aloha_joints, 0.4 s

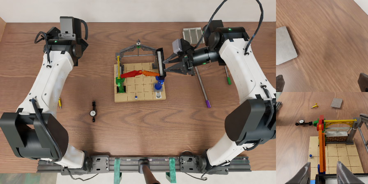R joints 5 110 99 -80 -63 -88, 354 -79 242, -5 89 -45, 100 4 -4, 29. L joints -4 102 87 -43 -26 -48, 449 316 191, 48 43 -76, 77 -62 14, 87. Camera 62 32 784, 33 -1 -94, 0 -100 0
[-0.069, 1.780, 1.516, -0.757, -0.454, -0.845, 0.94, 0.096, 1.921, 1.728, -1.389, -1.104, -1.544, 0.32]

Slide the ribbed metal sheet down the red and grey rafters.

[0.044, 1.904, 1.558, -0.749, -0.446, -0.884, 0.94, 0.096, 1.921, 1.728, -1.389, -1.104, -1.544, 0.32]
